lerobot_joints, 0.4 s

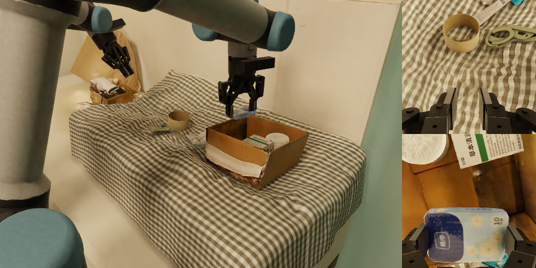R joints -177 -68 89 -109 -95 109, 605 -68 318, -3 -8 -100, -96 27 1, 65. L joints -161 -77 106 -124 -125 81, 527 401 341, 26 -51 -82, -89 -46 0, 22. Camera -44 -591 699, 60 64 -48, 73 -69 0
{"right_j1.pos": -176.7, "right_j2.pos": -68.3, "right_j3.pos": 89.3, "right_j4.pos": -108.9, "right_j5.pos": -94.6, "right_j6.pos": 109.3, "right_grip.pos": 77, "left_j1.pos": -160.6, "left_j2.pos": -76.6, "left_j3.pos": 105.9, "left_j4.pos": -124.5, "left_j5.pos": -124.6, "left_j6.pos": 80.8, "left_grip.pos": 26}

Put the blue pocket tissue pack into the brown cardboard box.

{"right_j1.pos": -177.3, "right_j2.pos": -68.8, "right_j3.pos": 90.0, "right_j4.pos": -109.1, "right_j5.pos": -94.6, "right_j6.pos": 110.8, "right_grip.pos": 30, "left_j1.pos": -160.6, "left_j2.pos": -76.6, "left_j3.pos": 105.9, "left_j4.pos": -124.5, "left_j5.pos": -124.6, "left_j6.pos": 80.8, "left_grip.pos": 26}
